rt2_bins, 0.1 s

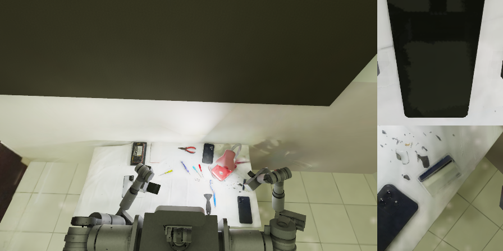R 379 -414 197, 32 3 -95, 62 -77 18, 80. L 377 249 39, 1 -2 -100, 97 -24 2, 80. Camera -80 -19 1435, 57 0 -82, 3 -100 2

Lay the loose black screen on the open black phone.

0 128 128 128 128 128 128 0 128 128 128 128 128 128 0
